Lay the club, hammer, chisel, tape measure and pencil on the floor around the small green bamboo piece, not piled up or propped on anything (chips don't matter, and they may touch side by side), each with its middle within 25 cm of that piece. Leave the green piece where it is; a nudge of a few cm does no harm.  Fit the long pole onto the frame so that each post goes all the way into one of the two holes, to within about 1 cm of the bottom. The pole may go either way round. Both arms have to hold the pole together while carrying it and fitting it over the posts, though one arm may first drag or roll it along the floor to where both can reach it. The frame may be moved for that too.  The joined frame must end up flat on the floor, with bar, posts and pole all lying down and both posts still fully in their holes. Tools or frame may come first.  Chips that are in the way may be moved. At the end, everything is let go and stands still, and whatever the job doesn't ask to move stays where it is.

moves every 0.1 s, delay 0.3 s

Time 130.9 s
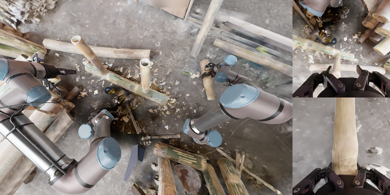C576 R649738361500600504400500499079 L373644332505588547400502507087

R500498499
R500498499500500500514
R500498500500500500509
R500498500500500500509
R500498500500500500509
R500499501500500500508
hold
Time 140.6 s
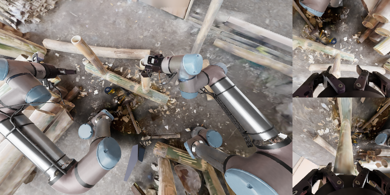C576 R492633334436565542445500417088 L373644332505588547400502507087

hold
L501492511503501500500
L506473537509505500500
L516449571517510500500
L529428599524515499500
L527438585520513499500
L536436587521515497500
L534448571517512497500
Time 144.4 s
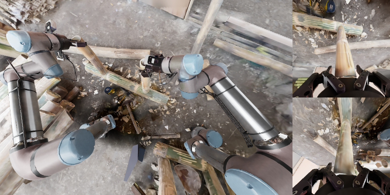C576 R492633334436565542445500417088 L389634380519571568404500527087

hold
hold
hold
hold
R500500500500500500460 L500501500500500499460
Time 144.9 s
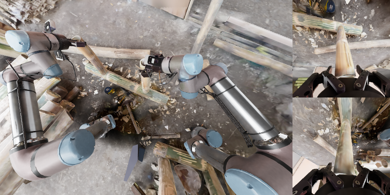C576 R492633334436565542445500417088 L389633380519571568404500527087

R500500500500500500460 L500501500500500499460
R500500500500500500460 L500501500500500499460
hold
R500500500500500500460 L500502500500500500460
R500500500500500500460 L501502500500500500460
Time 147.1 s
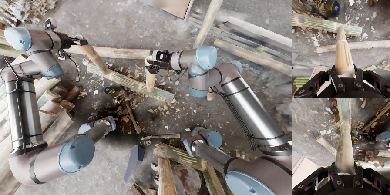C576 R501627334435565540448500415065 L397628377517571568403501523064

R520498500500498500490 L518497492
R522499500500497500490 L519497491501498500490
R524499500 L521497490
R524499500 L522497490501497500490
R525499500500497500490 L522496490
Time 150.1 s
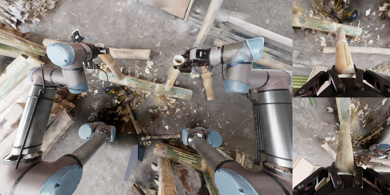C576 R540627334430566529461500408065 L430630361507572569400501509064

R508500500 L508500497501499500490
R507500500 L507499497
R506500500 L506499498
R504501500 L504500498
R502502500 L503501499
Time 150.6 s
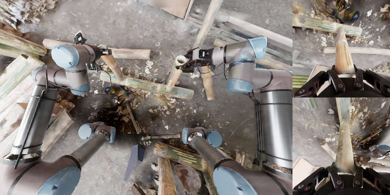C576 R543628334430566528462499408065 L432630360506572569400501508064

R501503500 L501501500
R501503500 L501501500
R500503501 L501501500
R500503501 L501501500
R500503501 L500501500
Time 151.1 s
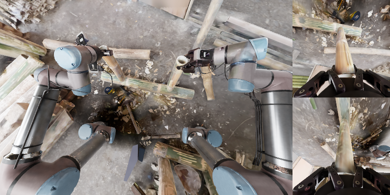C576 R544629334430566528462499408065 L434632359506572569400501507064

R500503501 L500501500
R500503500 L500501500
R500503500 L501501500
R500503500 L501501500
R500503500 L501502500
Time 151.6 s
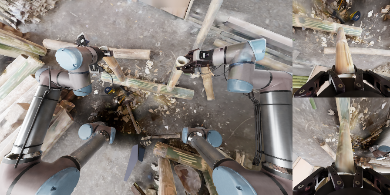C576 R544630334430566528462499408065 L434633359506572569400501507064

R500504500501499501490 L500503500
R500503500 L500503499
R500502500 L500502499
L500502499
hold
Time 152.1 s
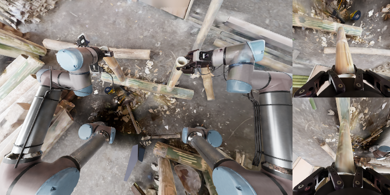C576 R544631334430566528462499408065 L434633359506571570400502507064

hold
hold
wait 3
R500501500500500500524 L500502500500500501524
R500501500500500500524 L500502500500500501524
R500501500500500500524 L500502500500500501524
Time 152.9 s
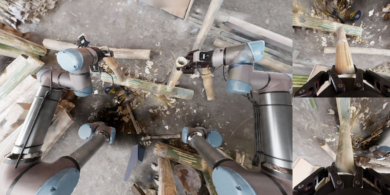C576 R544631334429565528462500407065 L434633359506571570400502507064

R500501500500500500524 L500502500500500501524
R500501500500500500521 L500501500500500501522
R500500500500500500505 L500500500500500500505
hold
hold
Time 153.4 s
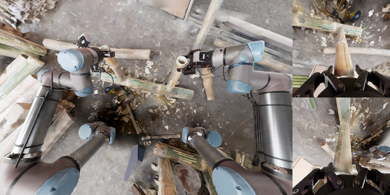C576 R544632334429565528462500407086 L434634359506571570400501507085

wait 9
R503477499 L500481498
R505453498 L500463495
R509440497500500500480 L499448493500500500494
R512434496500500500480 L499440491500500500494
R514439495499500500460 L499443490500500500473
R516444494499500500460 L499449489500500500473
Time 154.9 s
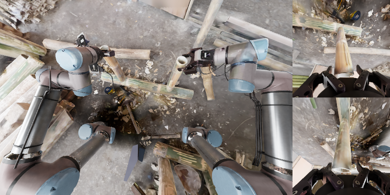C576 R544627334429565528462500407088 L434630359506571570400501507088

R512460496499500500464 L500462490500500500460
R509474497500500500472 L500473492500500500460
R505486499500500500484 L500482494501500500471
R503494500500500500492 L500487495501500500479
R502498501 L500490496501500500492
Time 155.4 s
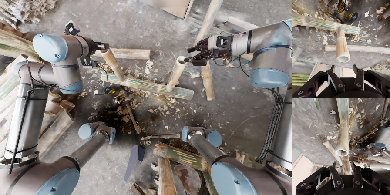C576 R548609332429565528463499407052 L433615356506572570400501507065

L501492497
L501493498
L501494498
L501495498
L500495498
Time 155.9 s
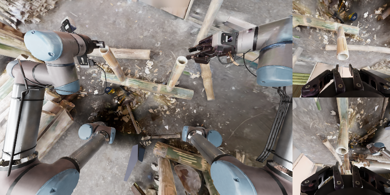C576 R549607332429565528463500407040 L433611355506571570400501507040

L500495498
L500495498
L500494498
L500495498
L501495498
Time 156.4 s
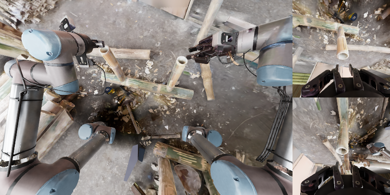C576 R549607332429565528463499407040 L433610355506571570400501507040

L501495498
L501496499
L501497499
L500498499
hold
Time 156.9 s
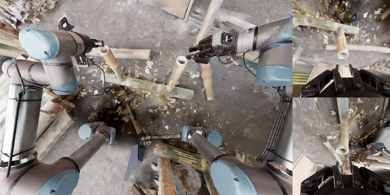C576 R549607332429565528463499407040 L433609354506571570400501507040

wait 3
R500500503499501500500
R500501508498503501500
R500502515496504502500
R500504522494506503500
R500505529492508504500
R500507536491510504500
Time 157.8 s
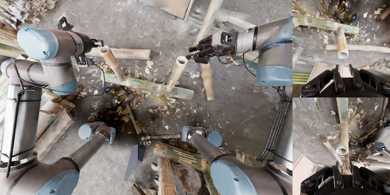C576 R549607333429565528462499408040 L433608354506571570400501507040

R500508542489512505500
R500511548488514506500
R499514553486515507500
R498517558484517508500
R497520562483518509500
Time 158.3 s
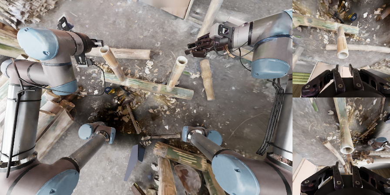C576 R549609341429565529454489412040 L433608354506571570400501507040

R496523566482519509500
R495526569480520510500
R494530572479521511500
R493535574478522512500
R491539576478522512500
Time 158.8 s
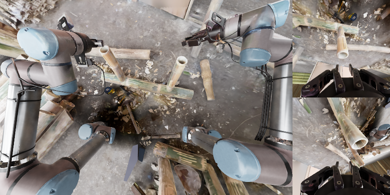C576 R549614359429564531441471424040 L433608354506571570400501507040

R489543577477523513500
R487547577476523513500
R486551576475524514500
R484555575475524515500
R483559573474524515500
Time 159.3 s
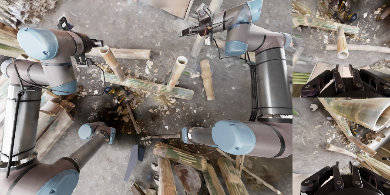C576 R547624381429562533431449448040 L433608354506571570400501507040

R481563571474524516500
R480567568474524516500
R478570565474524516500
R477573561473524516500
R476575558473523516500
